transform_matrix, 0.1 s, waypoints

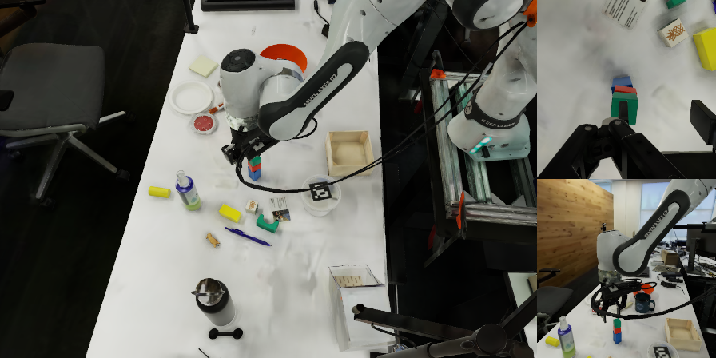R 630 158 160, -3 5 -100, 70 71 2, 60. Camera 520 697 1056, 5 -47 -88, -99 -11 1
matrix: -0.711 0.702 -0.030 0.630 0.700 0.712 0.054 0.158 0.059 0.018 -0.998 0.160; gripper: 0.060

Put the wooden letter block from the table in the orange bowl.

matrix: -0.851 0.524 -0.040 0.612 0.523 0.852 0.022 0.210 0.046 -0.003 -0.999 0.147
